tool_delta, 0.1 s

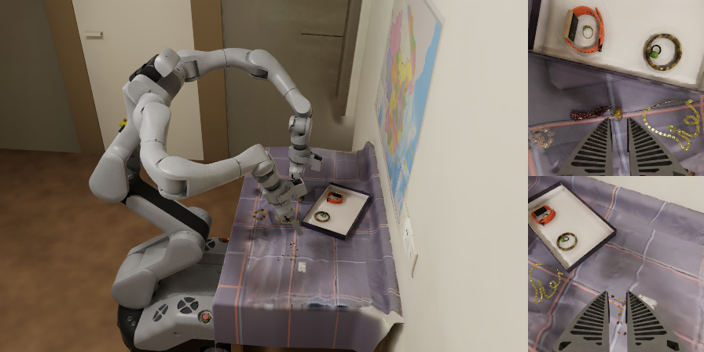R 123 1138 1319, 39 91 12, 31 0 -95, 29. L 144 1216 1633, 0 100 0, -25 -1 -97, 26. Camera 1255, 0 56 83, 100 0 0

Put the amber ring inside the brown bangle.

R500500500500500500501 L500499506500500500501
